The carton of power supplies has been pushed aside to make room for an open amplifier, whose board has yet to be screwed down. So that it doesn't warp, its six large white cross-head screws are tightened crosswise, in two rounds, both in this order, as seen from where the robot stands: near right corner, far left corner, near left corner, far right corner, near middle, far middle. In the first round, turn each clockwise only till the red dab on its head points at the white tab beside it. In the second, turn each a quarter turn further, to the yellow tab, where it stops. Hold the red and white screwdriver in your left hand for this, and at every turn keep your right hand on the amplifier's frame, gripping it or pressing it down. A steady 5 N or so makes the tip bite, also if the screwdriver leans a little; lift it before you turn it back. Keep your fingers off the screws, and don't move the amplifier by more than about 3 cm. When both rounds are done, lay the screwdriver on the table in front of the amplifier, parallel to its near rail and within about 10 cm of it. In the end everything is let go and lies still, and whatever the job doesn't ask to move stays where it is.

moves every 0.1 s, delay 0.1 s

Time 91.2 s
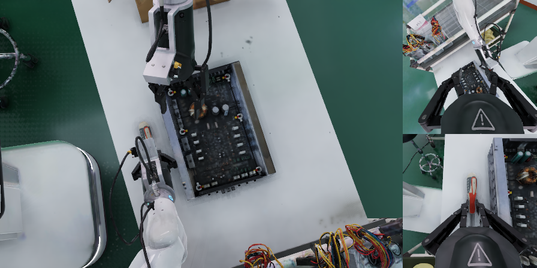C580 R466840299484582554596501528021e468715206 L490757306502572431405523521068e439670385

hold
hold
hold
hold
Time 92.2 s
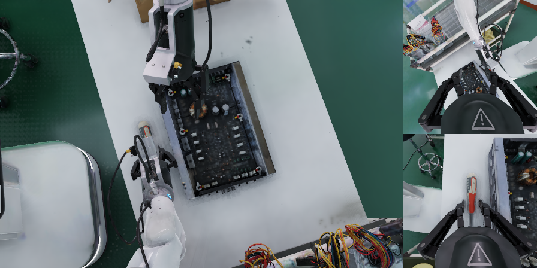C580 R467840300485583554596500528043e468715207 L490757306502572431405523521068e439670385

R498501499
hold
R500496498
R501491496
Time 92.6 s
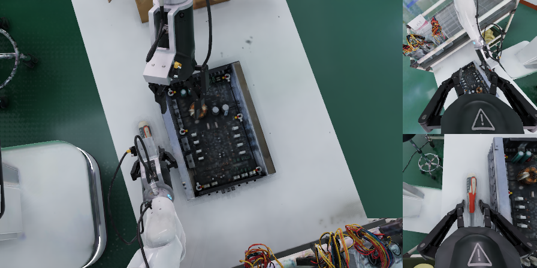C580 R466840300484582554596500528043e468715206 L490757306502572431405523521068e439670385

R505481489
R508474484
R511466477
R512460473
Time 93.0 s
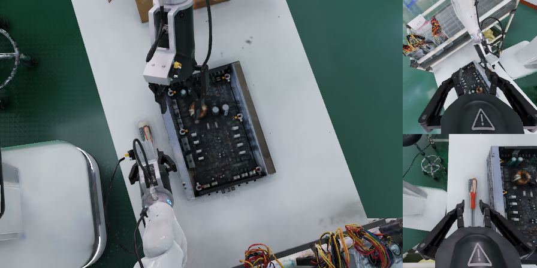C580 R466831296484582554596501528043e472708200 L490757306502572431405523521068e439670385

R512464474
R511470476e503477471
R506480482e499486479
R506486488
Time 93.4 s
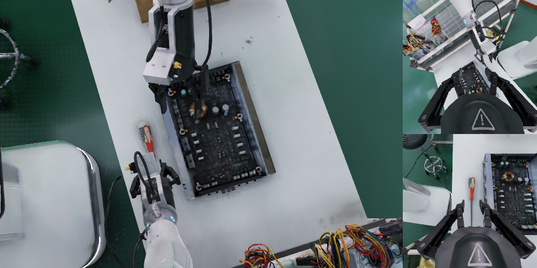C580 R469818287484582554596500528043e476697189 L490757306502572431405523521068e439670385

R503493495
R502497499
hold
hold
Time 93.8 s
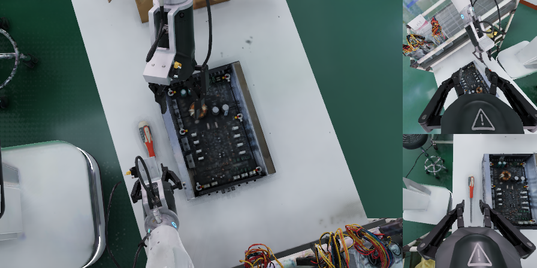C580 R470815285484582554596500528043e476695186 L490757306502572431405523521068e439670385

hold
hold
hold
hold
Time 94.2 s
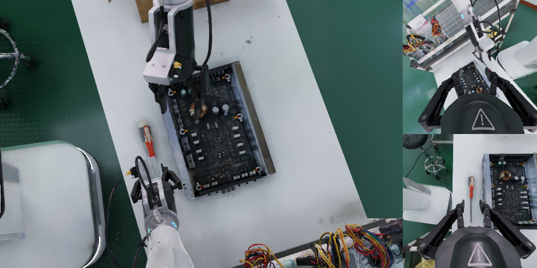C580 R470815285484583554596500528043e476695186 L490757306502572431405523521068e439670385

hold
hold
hold
hold
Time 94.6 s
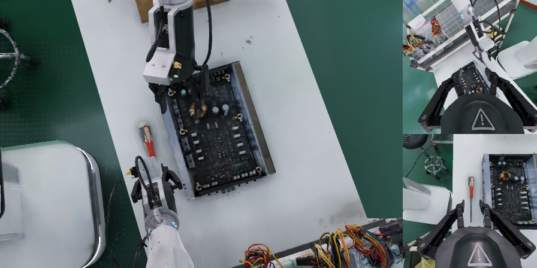C580 R471815285484583554596500528043e476695186 L490757306502572431405523521068e439670385

hold
hold
hold
hold
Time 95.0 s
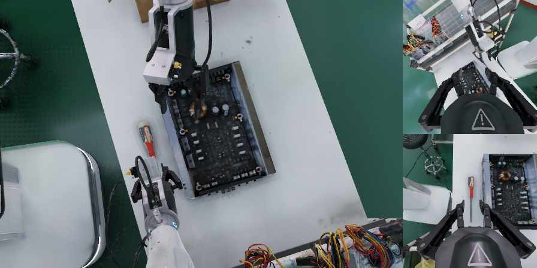C580 R471815285484582554596500528043e476695186 L490757306502572431405523521068e439670385

done
